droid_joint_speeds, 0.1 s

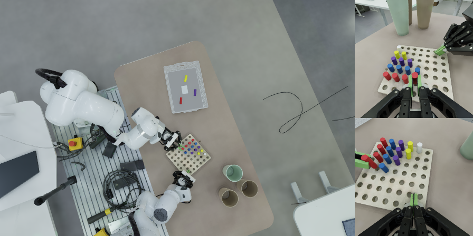R joints 17 1 16 -166 2 205 -1, 421 -151 30, 55 34 -76, 53 -85 0, 0. L joints -66 7 24 -138 -147 152 156, 435 -9 56, 47 -73 -50, -84 -54 0, 12. Camera 406 -19 1437, 5 13 -99, 94 -35 0

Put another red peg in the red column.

[-0.01, 0.00, -0.01, 0.01, -0.04, 0.00, 0.01, 1.00, 0.00, 0.08, 0.02, -0.01, -0.01, -0.08, 0.01, 1.00]
